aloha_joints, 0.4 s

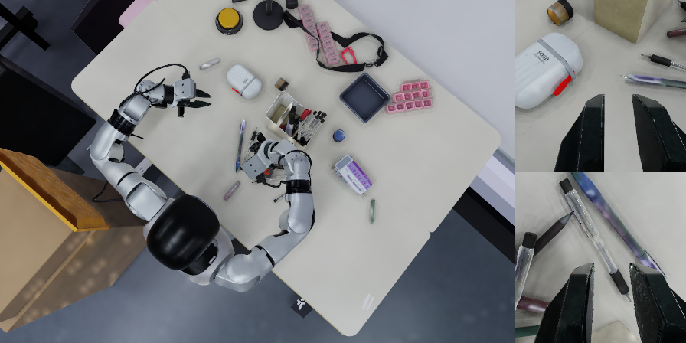R joints -79 -24 61 37 -2 -43 74, 275 38 81, -21 43 -88, 17 90 40, 20. L joints -9 71 9 -1 -43 27 -57, 299 226 133, 55 -66 -51, -77 -64 1, 16. Camera 138 -98 1328, 8 8 -99, 63 -77 -1
[-0.156, 1.235, 0.164, -0.021, -0.750, 0.468, -1.002, 0.20, -1.373, -0.417, 1.060, 0.646, -0.033, -0.753, 1.293, 0.25]

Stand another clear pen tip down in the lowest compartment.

[-0.156, 1.235, 0.164, -0.021, -0.750, 0.468, -1.002, 0.19, -1.467, -0.319, 1.154, 0.571, -0.209, -0.728, 1.323, 0.27]
